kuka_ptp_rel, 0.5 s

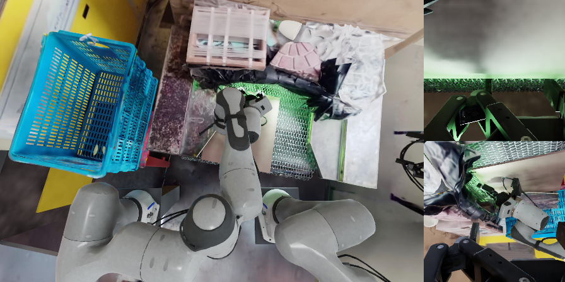R joints 18 -72 -78 -131 -15 92 -91, 225 -589 310, 39 69 -60, -87 49 0, 88. L joints 81 -75 -122 -110 13 194 -87, 541 -204 22, 80 -17 -58, 20 98 0, 61. Camera 163 -5 867, 15 -2 -99, -1 -100 2

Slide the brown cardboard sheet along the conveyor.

L: PTP_REL {A1 -3.35, A2 -0.63, A3 0.91, A4 -3.08, A5 -0.66, A6 0.70, A7 -1.40}
L: GRIP(62.0)
